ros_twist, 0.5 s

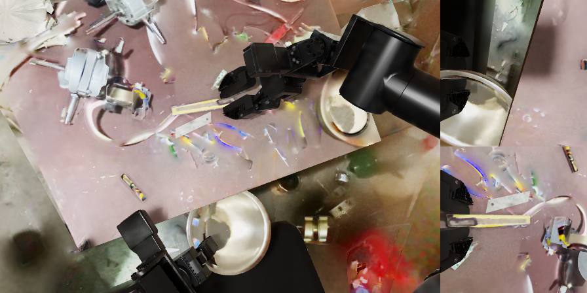R 396 -171 14, 9 49 -87, 99 -17 0, 18. L 146 -18 -40, 11 -46 -88, 21 -86 47, 12. Camera 209 140 863, 12 -29 -95, -38 -90 23

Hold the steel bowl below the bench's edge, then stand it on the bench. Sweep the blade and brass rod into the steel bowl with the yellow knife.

right_twist: {linear: {x: -0.095, y: 0.001, z: 0.001}, angular: {x: -0.04, y: 0.01, z: 0.09}}
right_gripper: {position: 0.000}
left_twist: {linear: {x: 0.000, y: 0.000, z: 0.000}, angular: {x: 0.00, y: 0.00, z: 0.00}}
left_gripper: {position: 0.000}
